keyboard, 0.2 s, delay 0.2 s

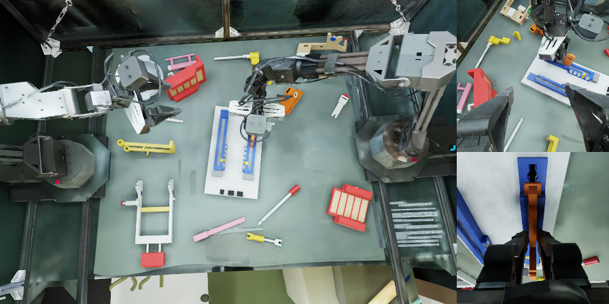R 66 819 272, -5 88 -47, 99 0 -11, 8. L -135 621 295, 76 56 33, 41 -2 -91, 62. Camera 861, -1 97 26, 100 1 0

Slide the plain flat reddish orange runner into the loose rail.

R> a1 s2 x8
